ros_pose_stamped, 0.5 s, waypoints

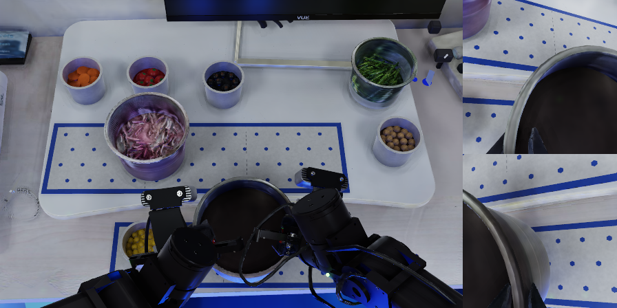R 306 -104 87, 55 27 -79, -4 -93 -35, 14. L 311 34 94, 76 -24 -60, -1 -93 36, 15. Camera -2 -2 857, 50 -2 -86, -2 -100 1
right_pose: {position: {x: 0.3057, y: -0.1045, z: 0.0875}, orientation: {x: -0.942, y: 0.070, z: -0.282, w: 0.167}}
right_gripper: {position: 0.0143}
left_pose: {position: {x: 0.3114, y: 0.0337, z: 0.0935}, orientation: {x: 0.892, y: 0.073, z: 0.413, w: 0.170}}
left_gripper: {position: 0.0147}

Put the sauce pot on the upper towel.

right_pose: {position: {x: 0.3250, y: -0.1275, z: 0.1207}, orientation: {x: -0.942, y: 0.067, z: -0.280, w: 0.174}}
right_gripper: {position: 0.0000}
left_pose: {position: {x: 0.3306, y: 0.0070, z: 0.1264}, orientation: {x: 0.894, y: 0.069, z: 0.407, w: 0.174}}
left_gripper: {position: 0.0000}
